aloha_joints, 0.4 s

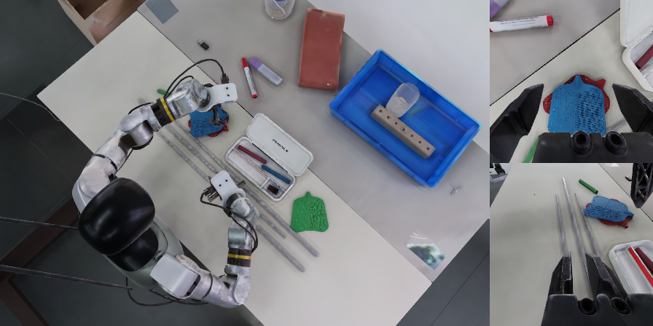R joints -19 -37 26 -15 15 24 49, 249 -11 52, 19 83 -52, 98 -21 3, 16. L joints -73 26 -38 46 -14 64 -44, 408 102 61, 33 -27 -90, -63 -78 0, 81. Camera 65 -269 1431, 19 16 -97, 65 -76 1
[-1.279, 0.452, -0.662, 0.798, -0.238, 1.109, -0.769, 1.00, -0.339, -0.639, 0.461, -0.265, 0.258, 0.420, 0.849, 0.20]

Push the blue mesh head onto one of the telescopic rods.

[-1.279, 0.451, -0.662, 0.798, -0.238, 1.108, -0.770, 1.00, -0.400, -0.576, 0.535, -0.165, 0.236, 0.377, 0.891, 0.19]
